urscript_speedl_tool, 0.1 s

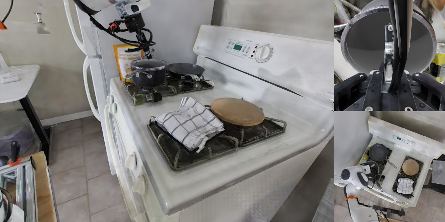R -75 176 755, 38 92 8, -21 1 98, 16. Camera 343, 2 52 85, 100 -4 0

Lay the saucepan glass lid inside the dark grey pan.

speedl(in_tool([-0.031, -0.002, -0.076, 0.00, 0.00, 0.00]), a=5)
rq_move(254)
